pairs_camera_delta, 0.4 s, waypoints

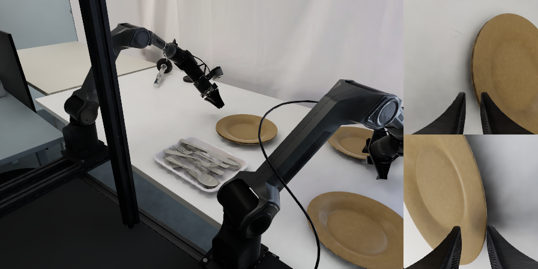R 510 67 846, 8 29 95, -12 95 -28, 25. L 73 -121 1106, 66 74 14, 26 -6 -96, 14. Camera 510, 0 -87 -49

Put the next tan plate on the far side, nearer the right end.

R: position x=-10 y=+4 z=-30 rotation rx=-0.2 ry=-1.0 rz=-1.6 grip=+1 | L: position x=-15 y=+12 z=-15 rotation rx=-8.0 ry=-6.7 rz=-2.2 grip=+1
